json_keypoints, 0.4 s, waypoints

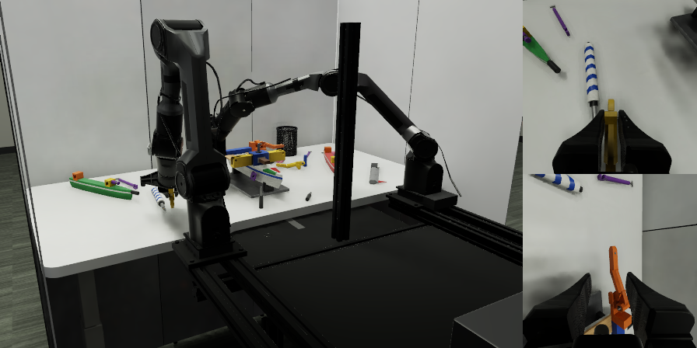R 438 126 120, 66 23 -71, 74 -4 68, 39. L 305 277 52, 64 -21 -74, -29 -96 1, 13. Camera -816 626 453, 84 -46 -29, -49 -87 -1
{"right": {"points": [358.4, 98.0, 205.3, 416.6, 127.2, 100.2, 459.8, 125.0, 140.0]}, "left": {"points": [228.3, 302.0, 140.3, 300.4, 261.4, 51.8, 310.0, 293.2, 51.3]}}

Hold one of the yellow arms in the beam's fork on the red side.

{"right": {"points": [310.8, 46.8, 255.7, 361.0, 121.6, 172.5, 398.2, 117.0, 206.2]}, "left": {"points": [292.2, 293.9, 195.3, 364.0, 280.5, 99.5, 358.8, 299.3, 95.1]}}
